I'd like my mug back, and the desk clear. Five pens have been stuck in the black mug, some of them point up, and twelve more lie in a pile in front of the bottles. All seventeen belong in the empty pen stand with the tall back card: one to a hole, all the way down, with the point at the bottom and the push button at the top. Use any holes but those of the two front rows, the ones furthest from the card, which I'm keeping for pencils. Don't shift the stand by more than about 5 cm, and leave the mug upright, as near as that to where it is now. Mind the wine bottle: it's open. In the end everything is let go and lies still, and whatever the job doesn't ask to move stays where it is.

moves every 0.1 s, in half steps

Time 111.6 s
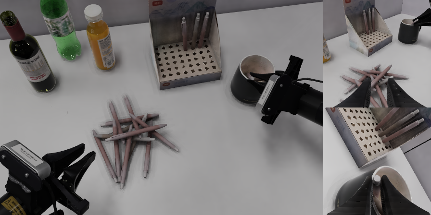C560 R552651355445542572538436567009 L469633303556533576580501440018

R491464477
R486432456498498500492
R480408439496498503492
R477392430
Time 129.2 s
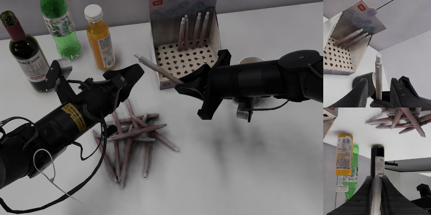C560 R509636338422556528466500406009 L489622338563520575547414483025

L536512537
L532510534500496498500
L521506527
L515504522
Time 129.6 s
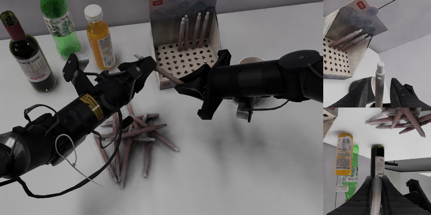C560 R509636338422556528466500406009 L494624343562519576546413485025

L508502513
L505500507
hold
hold
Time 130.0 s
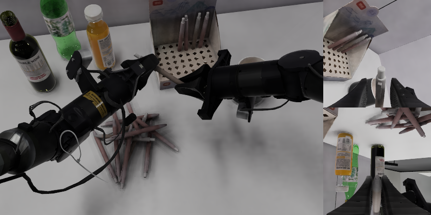C560 R509636338422556528466500406009 L495624345562519576546413485025

hold
L500500500504502503475
L500500500502502502475
L500498500502500502488
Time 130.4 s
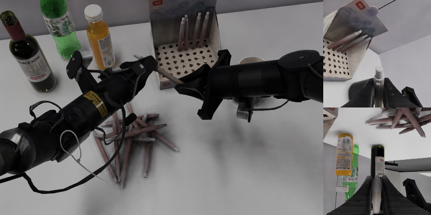C560 R509636338422556528466500406009 L495624345562519576546413484009

L498500500502500500492
L498500500502500502492
L498500500502500502492
L498500500
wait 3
R500500500500500500522
R500500500500500500522
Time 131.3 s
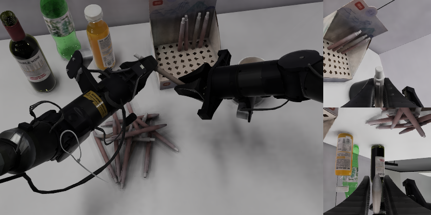C560 R509636338422556528466500406021 L495624345562519576548414483009

R500500500500500500516
hold
hold
hold
